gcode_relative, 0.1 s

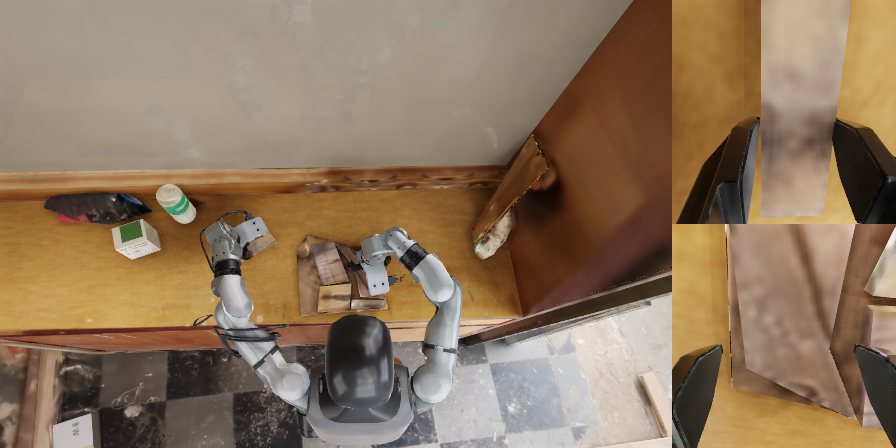R 294 -34 867, -1 0 -100, -20 98 0, 74. L 341 294 856, 9 -16 -98, -85 -52 1, 39. Camera 21 58 1888, 36 -1 -93, 1 -100 1

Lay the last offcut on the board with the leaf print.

T1 G91 G1 X0.0 Y0.0 Z0.0 A0.0 B0.0 C0.0 S74.4
T2 G91 G1 X0.0 Y0.0 Z0.0 A0.0 B0.0 C0.0 S29.7
